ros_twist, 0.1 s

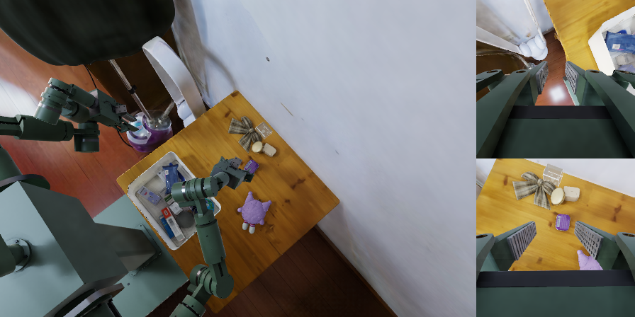R 585 -84 130, 44 15 -88, 35 -94 1, 66. L 370 293 171, 24 -11 -97, -42 -91 0, 31. Camera 391 -299 1239, 18 21 -96, 77 -64 0

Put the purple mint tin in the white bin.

right_twist: {linear: {x: 0.130, y: -0.039, z: -0.176}, angular: {x: 0.07, y: 0.04, z: -0.39}}
right_gripper: {position: 0.065}
left_twist: {linear: {x: 0.000, y: 0.000, z: 0.000}, angular: {x: 0.00, y: 0.00, z: 0.00}}
left_gripper: {position: 0.033}
